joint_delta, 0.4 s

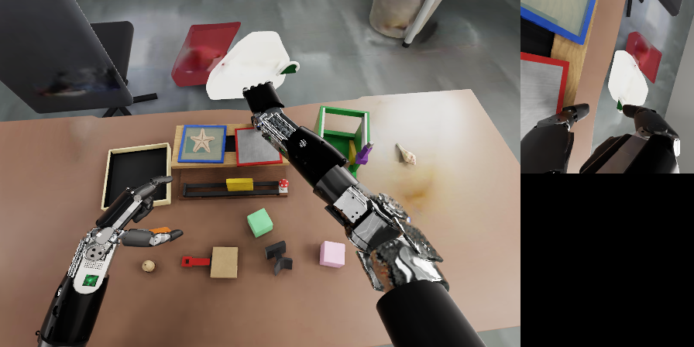R joints -86 -17 37 -39 49 22 10, 608 -56 131, 64 17 -74, 72 19 67, 40, tips 15 17 150, 1 78 146, -6 34 79, -21 38 75, -39 42 75. L joints -24 33 -7 -105 -14 -9 -18, 347 131 157, 27 -91 -32, 84 6 54, 97, tips -46 -18 139, -36 102 134, -20 31 71, -5 35 68, 12 40 69. Camera 134 -23 667, 46 -6 -89, -12 -99 0

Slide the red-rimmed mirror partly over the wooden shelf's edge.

R511492505472500511511498t500500500i500500500
